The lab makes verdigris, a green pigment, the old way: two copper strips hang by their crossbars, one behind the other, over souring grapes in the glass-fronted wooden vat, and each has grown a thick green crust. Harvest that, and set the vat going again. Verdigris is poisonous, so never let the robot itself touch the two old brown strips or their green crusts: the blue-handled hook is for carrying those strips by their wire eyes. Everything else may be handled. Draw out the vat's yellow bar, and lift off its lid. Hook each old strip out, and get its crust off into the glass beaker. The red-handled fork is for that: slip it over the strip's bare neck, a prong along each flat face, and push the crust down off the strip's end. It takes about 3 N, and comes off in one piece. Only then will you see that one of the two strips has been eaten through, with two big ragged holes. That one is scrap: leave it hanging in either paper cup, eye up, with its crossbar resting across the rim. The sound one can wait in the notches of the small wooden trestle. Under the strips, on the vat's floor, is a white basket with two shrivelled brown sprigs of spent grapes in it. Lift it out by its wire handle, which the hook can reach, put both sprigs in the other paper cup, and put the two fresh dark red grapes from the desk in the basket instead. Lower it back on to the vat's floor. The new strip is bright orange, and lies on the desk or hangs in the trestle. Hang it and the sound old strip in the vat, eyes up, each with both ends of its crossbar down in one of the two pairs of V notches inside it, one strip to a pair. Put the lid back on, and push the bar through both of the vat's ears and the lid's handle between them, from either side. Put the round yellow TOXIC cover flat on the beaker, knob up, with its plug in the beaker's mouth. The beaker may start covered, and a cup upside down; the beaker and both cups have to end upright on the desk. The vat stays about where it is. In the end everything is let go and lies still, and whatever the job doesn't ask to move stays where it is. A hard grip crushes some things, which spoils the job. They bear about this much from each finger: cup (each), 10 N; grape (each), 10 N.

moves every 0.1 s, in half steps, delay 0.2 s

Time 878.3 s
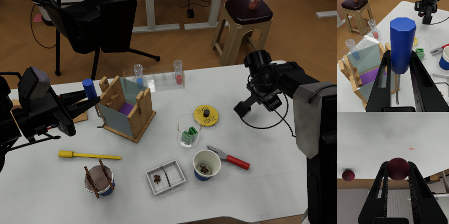C557 R578659361530588538440486579022 L460598320576519562563501422020

R472476461501492506500
R463470453501492508500
R455462446502490511500
R468468462503492509500
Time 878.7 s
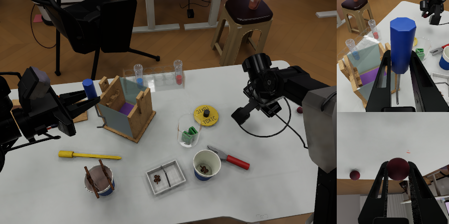C557 R573656354524589539437484576022 L460598320576519562563501422020

R470472460501492506500
R464470451499492508500
R457468442496490510500
R470470462501494506500
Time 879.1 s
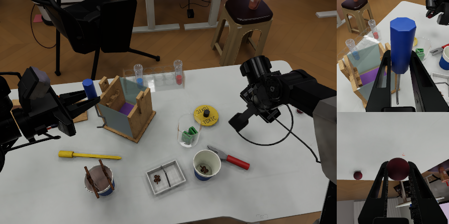C557 R566650345517590540434481572022 L460598320576519562563501422020

R470472462499496506500
R464472451497494508500
R455468444496492510500
R470470462499494506500
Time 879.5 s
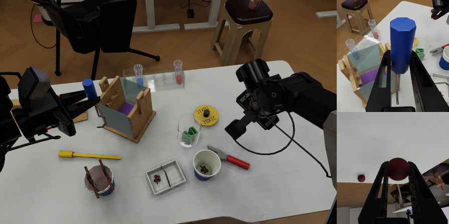C557 R559645337511592538432479570022 L460598320576519562563501422020

R468474460497494506500
R461472453496496510500
R453468445494494509500
R468472462499494506500
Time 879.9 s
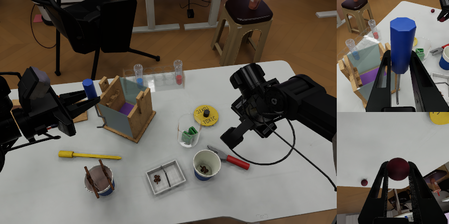C557 R552640326505594535431478569022 L460598320576519562563501422020

R466478462497496506500
R459476452492498509500
R451472445492494509500
R466476464497496506500
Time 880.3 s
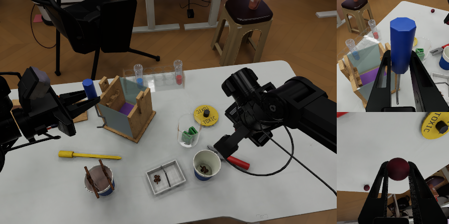C557 R545637319501595531431478569022 L460598320576519562563501422020

R464480463495498507500
R455482454492500509500
R446482446490498509500
R462488461493498505500
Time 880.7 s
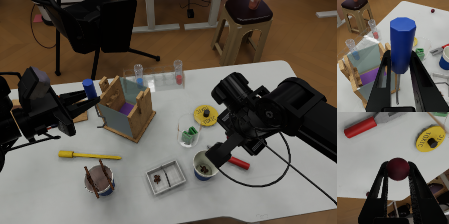C557 R538633310495596527432477570022 L460598320576519562563501422020

R459496467491500505500
R448502459487504506500
R437506453485504506500
R457504468491502503500
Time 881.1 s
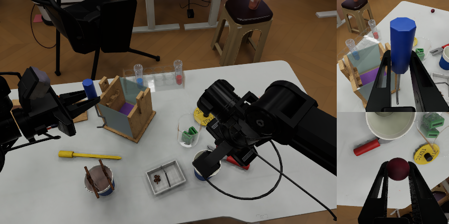C557 R527631301491598519435480573022 L460598320576519562563501422020

R457518478489504502500
R449532479485510504500
R441544478484512501500
R460530483490506500500
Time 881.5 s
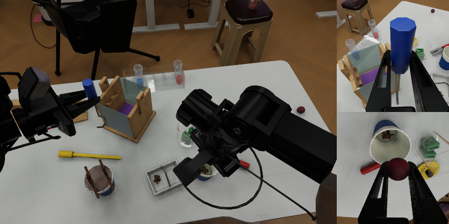C557 R519634297489599512439484578022 L460598320576519562563501422020

R468536497492508499500
R467548504490514500500
R462558508488514500500
R473548505490508496500
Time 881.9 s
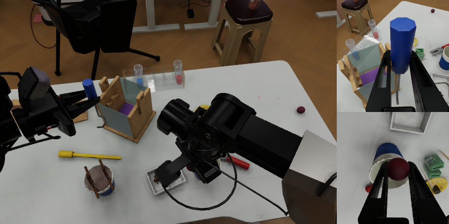C557 R511644296490599504447491584022 L460598320576519562563501422020

R481540507494506497500
R480534509496508499500
R485530508496506499500
R488526508496504499500
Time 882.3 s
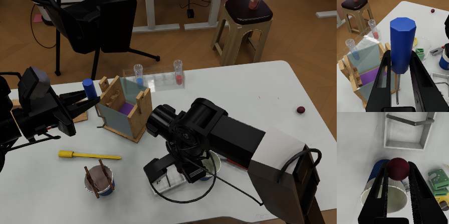C557 R507652297492600500451496587022 L460598320576519562563501422020

R489522506498506500500
R491516507
R493512505498502500500
R493512505498504500500
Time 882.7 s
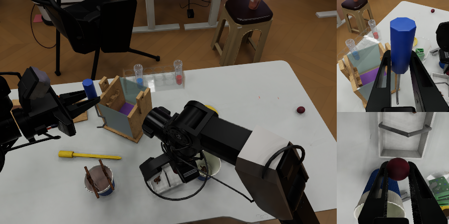C557 R505656298492600499453497588022 L460598320576519562563501422020

R493514505
R493514503498502500500
R495508503
R498504502
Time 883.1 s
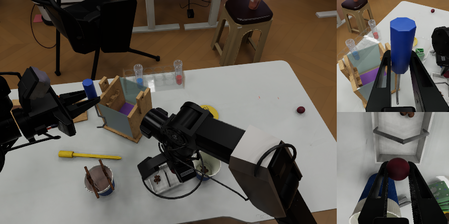C557 R504659299493600498455499589022 L460598320576519562563501422020

hold
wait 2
R500512500
R500526502
R502534500
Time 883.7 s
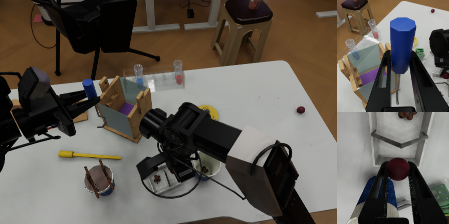C557 R503659299492600498455498589022 L460598320576519562563501422020

R502536498
R502536498498502500500
R502536498
R502520500
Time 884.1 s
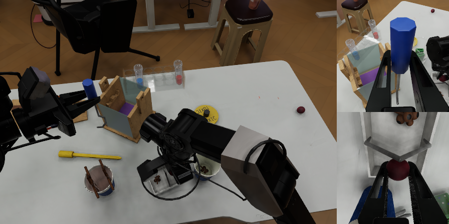C557 R503666299492600498455498589022 L460598320576519562563501422020

R502508500
R500502500500500500514
R500500500500500500511
R500500500500500500505
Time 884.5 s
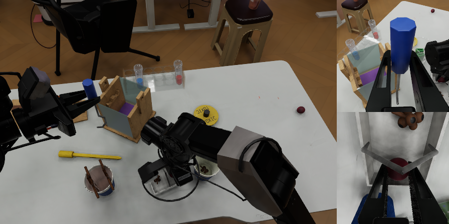C557 R503669299492600498456499590030 L460598320576519562563501422020

hold
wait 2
R502464500
R502426500
R486404498509500506500
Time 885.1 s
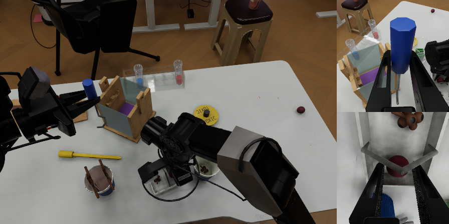C557 R504668298494600496456501590033 L460598320576519562563501422020

R475398494516498511500
R456434474520492514500
R446470462520490514500
R452492457516488511500
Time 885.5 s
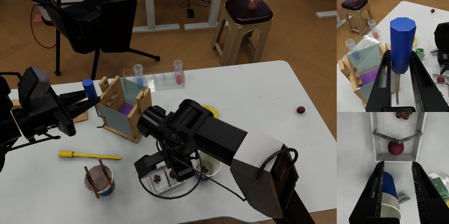C557 R498650297487599506455488589033 L460598320576519562563501422020

R474514475505488505500
R489526494496490499500
R495526505494494497500
R495526505494494497500
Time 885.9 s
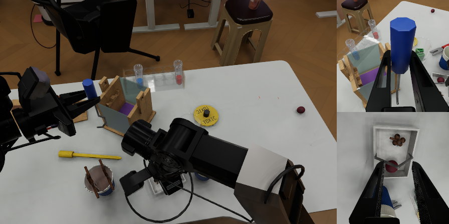C557 R493652292483598509450484585033 L460598320576519562563501422020

R493522503494494499500
R495516503
R495514505498496500500
R495514503496494499500
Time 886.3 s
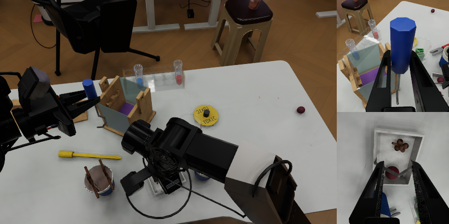C557 R492656293484599505447487584033 L460598320576519562563501422020

R495518503496496497500
R498512502
R500504500
hold
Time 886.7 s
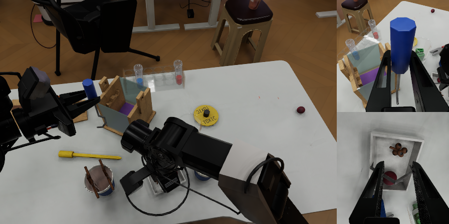C557 R491659293485599503445489583033 L460598320576519562563501422020

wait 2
R496516501502494500500
R494532501504490501500
R498540500502494498500
R500538500
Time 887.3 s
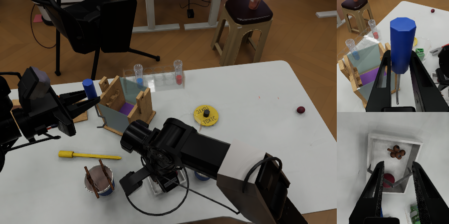C557 R490662294483599503442488581033 L460598320576519562563501422020

R500534502
R500536502
R500524500500500500495
R502512498500500500495
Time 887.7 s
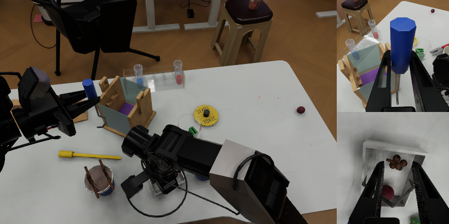C557 R490668294483599503442487580032 L460598320576519562563501422020

R500502498500500500495
R500500500500500500495
R500500500500500500495
R500500500500500500495
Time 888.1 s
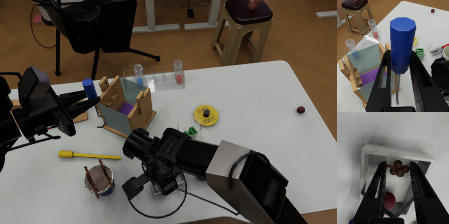C557 R490670294484599503442488580026 L460598320576519562563501422020

R500500500500500500495
R500500500500500500495
R503468496500500500508
R505436495
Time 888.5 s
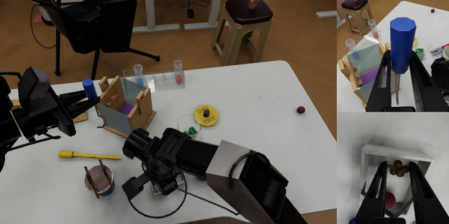C557 R491669294484599503442488580026 L460598320576519562563501422020

R503414494
R503406494
R525404498505502505500
R544404501507504505500
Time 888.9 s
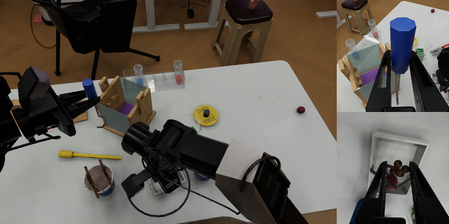C557 R493654293485599503442489580026 L460598320576519562563501422020

R561426508506506503500
R568454520504506503500
R573472523500506498500
R546486514
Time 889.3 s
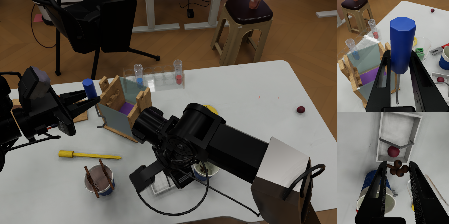C557 R504641294482598507444484582026 L460598320576519562563501422020

R546494514498504498500
R560500518496504497500
R567498522494506497500
R550494517496506497500
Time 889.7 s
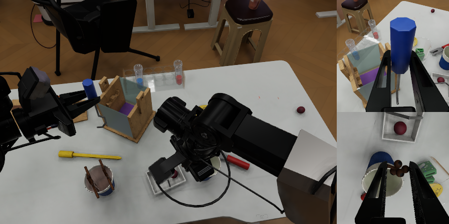C557 R513641297486599506445487583026 L460598320576519562563501422020

R534510512495506495500
R527522509493506493500
R523522506493506493500
R517518507495504495500
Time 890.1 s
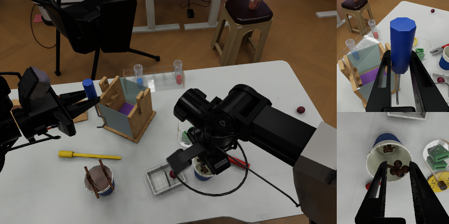C557 R521642300489599503449492586026 L460598320576519562563501422020

R513518506494502497500
R511516506494502497500
R511514504495504495500
R511514504495502495500
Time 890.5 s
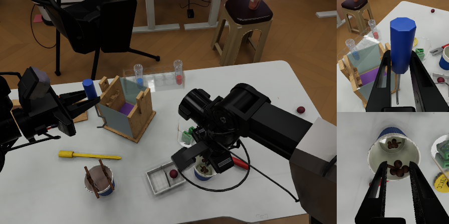C557 R524644301491600500450495587026 L460598320576519562563501422020

R511514504
R510510504496502497500
R506504501
hold
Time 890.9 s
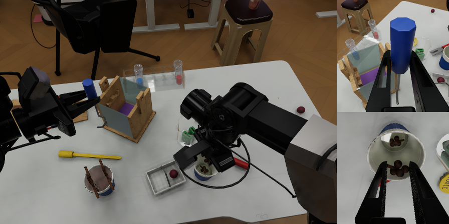C557 R525646301493600498451498587026 L460598320576519562563501422020

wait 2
R500522500
R498544500
R498554498
R499554496
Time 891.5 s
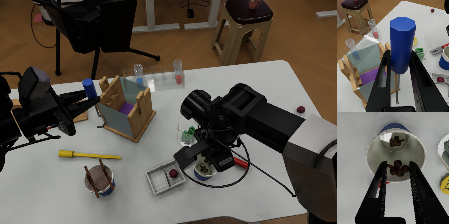C557 R525650302493600498451498587026 L460598320576519562563501422020

R499554494
R499556494
R501536496498500500514
R501514496498500500508
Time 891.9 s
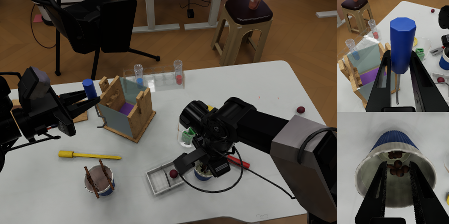C557 R525662302493600498451499587028 L460598320576519562563501422020

hold
hold
hold
hold
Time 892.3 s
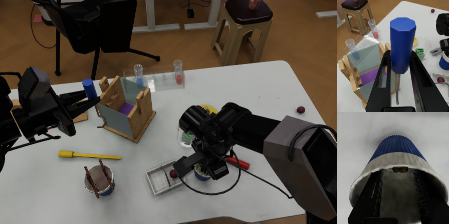C557 R525663301494600497451500587034 L460598320576519562563501422020

hold
R500460500
R504422501
R505396509506500503500
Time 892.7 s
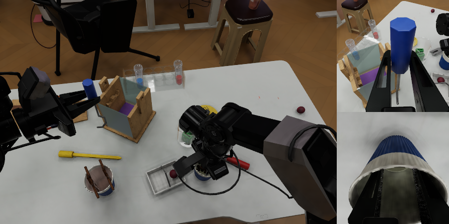C557 R526659301495600495451502587034 L460598320576519562563501422020

R508390514508502503500
R530424527510504502500
R549458543512504500500
R563476545511506498500
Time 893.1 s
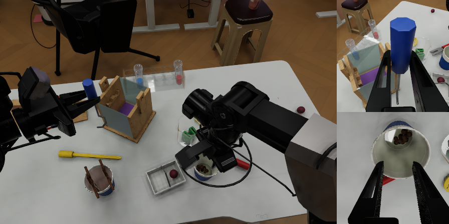C557 R527642303492600500452497588034 L460598320576519562563501422020

R542484529508504499500
R544490528506504499516
R555496534507502497516
R568500542507506495509
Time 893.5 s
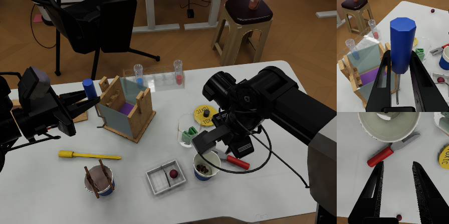C557 R537639309494600505453493588041 L460598320576519562563501422020

R550500529505504497500
R548502528505504497500
R557504536505504495500
R568506540505504493500
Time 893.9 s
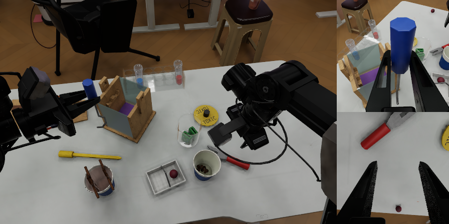C557 R547640316496600509455491589050 L460598320576519562563501422020

R550504529505504495500
R548506528505504497500
R555508534505502495500
R568510540503506492500
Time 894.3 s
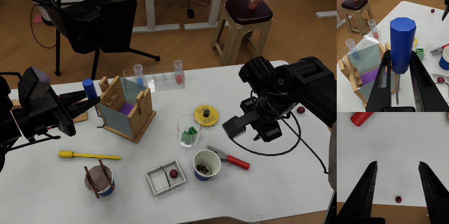C557 R557641323499599512455489589050 L460598320576519562563501422020

R548508528503504496500
R548512528503504494500
R557514534503502492500
R566516540503504492500
